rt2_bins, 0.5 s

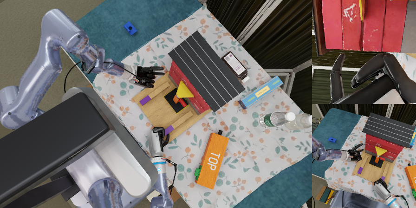R 308 -76 19, 64 -1 -76, 2 100 0, 23, tips -36 72 128, -36 118 134, -33 84 80, -50 84 71, -68 90 65. L 447 133 149, 98 -17 7, 6 -3 -100, 78, tips 47 44 130, 50 137 139, 39 83 80, 54 85 69, 70 91 59. Camera 247 -77 1108, 10 12 -99, 78 -62 0

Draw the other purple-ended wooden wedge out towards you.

0 128 128 128 127 127 128 255 128 128 128 128 128 128 128 128 128 128 128 128 128 128 128 133 137 119 131 135 135 61 128 128 128 128 128 128 128 128 128 128 128 128 128 128 128
